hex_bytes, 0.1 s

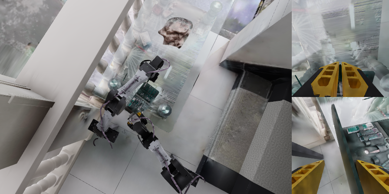R -85 1029 -9, -46 68 57, 77 -1 64, 67. L 35 989 283, 11 98 15, 81 0 -59, 4. Camera 1043, 0 99 13, 100 0 0

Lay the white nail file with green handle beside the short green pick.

8008008008008008004CA75C6E77DA8197CF7AFFFF
